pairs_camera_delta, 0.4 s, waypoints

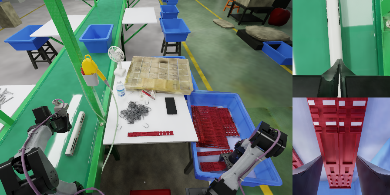R 509 453 913, 3 72 69, 6 69 -72, 56. L -450 170 811, 3 -3 100, 100 -1 -3, 0. Camera 816, -1 -69 -73

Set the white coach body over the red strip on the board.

R: position x=+13 y=-54 z=-32 rotation rx=+3.1 ry=+2.3 rz=-2.2 grip=-41 | L: position x=-6 y=+19 z=+20 rotation rx=+0.7 ry=-2.0 rz=-1.6 grip=+37
